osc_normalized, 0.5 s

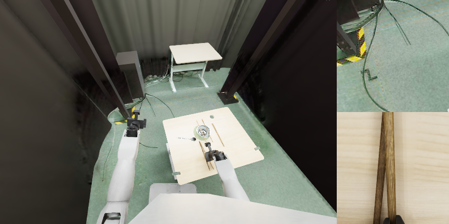R 385 -281 30, 30 9 -95, 28 -96 0, 5. L 590 295 274, 79 10 -61, 0 -99 -15, 89. Base. Camera 159 59 999, 57 0 -82, 0 -100 1

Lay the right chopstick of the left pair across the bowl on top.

[-0.033, -0.033, 0.019, -0.075, -0.027, 0.515, 1.00, 0.000, 0.000, 0.000, 0.000, 0.000, 0.000, -0.99, 0.000, 0.000, 0.000]
